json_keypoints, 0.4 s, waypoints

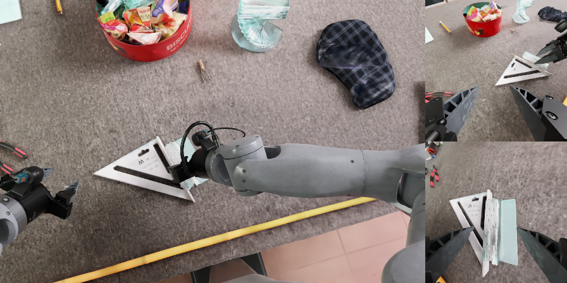R 325 32 37, 31 43 -85, 24 -90 -37, 82. L 337 283 150, 44 -37 -82, -64 -77 0, 59. Camera 148 17 945, 22 -6 -97, -27 -96 0
{"right": {"points": [288.2, -20.0, 138.3, 312.9, 77.8, 55.6, 337.5, -13.8, 17.7]}, "left": {"points": [283.8, 327.8, 247.8, 311.6, 252.9, 149.9, 362.5, 313.5, 150.0]}}

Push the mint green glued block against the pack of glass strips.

{"right": {"points": [288.1, -24.1, 143.0, 312.4, 73.8, 60.3, 337.3, -17.9, 22.3]}, "left": {"points": [283.9, 327.7, 247.9, 311.4, 252.6, 150.0, 362.8, 313.7, 150.1]}}
